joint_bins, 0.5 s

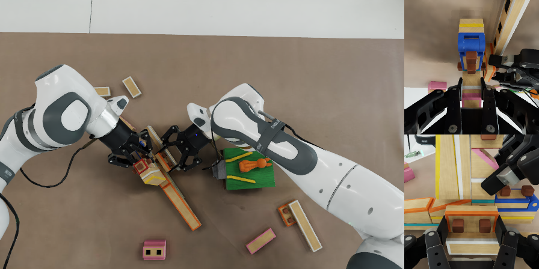R joints -2 53 39 -86 39 114 -120, 488 98 49, -55 74 -38, 81 59 -1, 63. L joints -3 23 -14 -102 -31 96 -35, 483 149 90, -52 -49 -70, 58 -81 13, 32. Camera 452 1 864, 15 -2 -99, 0 -100 2

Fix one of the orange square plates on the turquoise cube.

129 128 128 127 129 130 128 67 128 128 128 128 128 128 128 0
